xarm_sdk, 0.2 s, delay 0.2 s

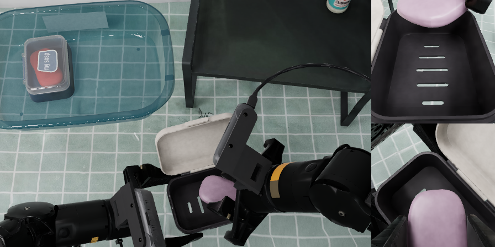R 165 -51 219, 19 49 -85, 89 -45 -6, 44. L 160 4 155, 20 -89 -41, -97 -22 1, 85. Camera -5 9 890, 38 -1 -93, -4 -100 0
right.set_servo_cartesian([164.7, -50.9, 219.5, -176.1, -31.3, 60.9])
right.set_gripper_position(371)
left.set_servo_cartesian([159.6, 3.9, 154.9, 178.2, -66.0, -75.4])
left.set_gripper_position(728)

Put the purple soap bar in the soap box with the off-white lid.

right.set_servo_cartesian([170.6, -39.1, 197.2, -176.2, -31.2, 61.1])
right.set_gripper_position(0)
left.set_servo_cartesian([159.8, 3.9, 154.9, 178.2, -66.0, -75.3])
left.set_gripper_position(379)
